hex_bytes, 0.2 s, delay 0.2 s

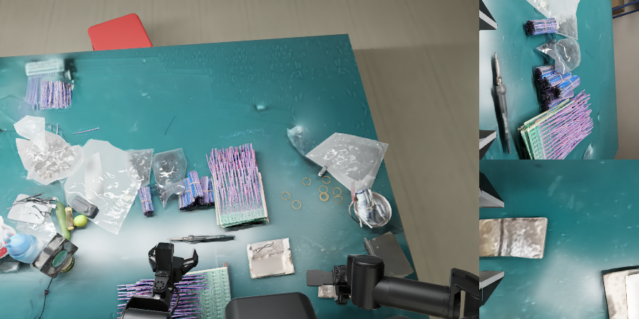R 331 1346 211, 0 100 0, 2 0 100, 76. L -189 1243 317, 8 58 81, 100 -1 -9, 107. Camera 1385, 1 89 45, 100 -1 0

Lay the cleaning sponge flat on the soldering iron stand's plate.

8017FD85A80080080046A800800800800800800000
